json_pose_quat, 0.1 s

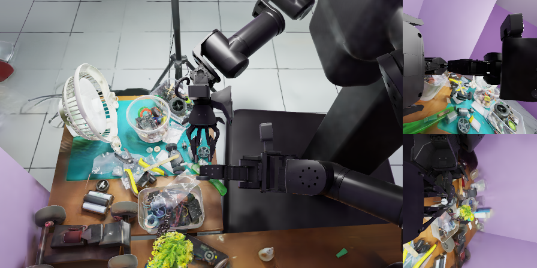R 289 89 160, 6 91 -41, 99 -10 -7, 25. L 285 122 146, 99 -14 -5, -11 -42 -90, 1. Camera 318 470 889, -3 -53 -85, -100 6 0
{"right": {"position": [0.289, 0.089, 0.160], "rotation": [0.385, -0.637, -0.549, -0.380], "gripper": 0.025}, "left": {"position": [0.285, 0.122, 0.146], "rotation": [0.326, -0.585, 0.429, -0.607], "gripper": 0.001}}

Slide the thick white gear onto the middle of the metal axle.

{"right": {"position": [0.289, 0.089, 0.159], "rotation": [0.385, -0.638, -0.549, -0.379], "gripper": 0.028}, "left": {"rotation": [0.327, -0.585, 0.428, -0.607], "gripper": 0.000}}
